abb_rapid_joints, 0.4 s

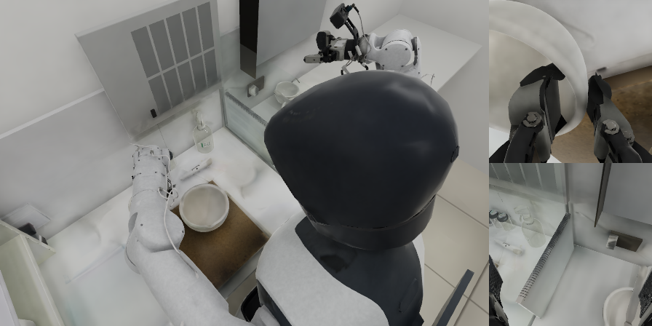R joints -58 -23 121 -101 -1 -13 74, 454 -451 486, 90 37 -24, 38 -93 -1, 120. L joints -10 -88 36 -36 -24 1 -70, 576 149 57, 8 14 -99, -47 -87 -16, 18. Camera 19 226 951, 43 -39 -81, -68 -74 0
T_ROB_R: MoveAbsJ [-57.7,-22.6,121.0,-101.0,-0.8,-13.2,73.6], vmax, fine, tool0;
T_ROB_R: g_MoveTo 120.2;
T_ROB_L: MoveAbsJ [-9.7,-87.7,36.0,-36.1,-23.9,1.4,-69.6], vmax, fine, tool0;
T_ROB_L: g_MoveTo 17.5;

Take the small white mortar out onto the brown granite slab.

T_ROB_L: MoveAbsJ [-9.2,-88.6,35.8,-34.5,-23.9,0.7,-70.4], vmax, fine, tool0;
T_ROB_L: g_MoveTo 39.7;
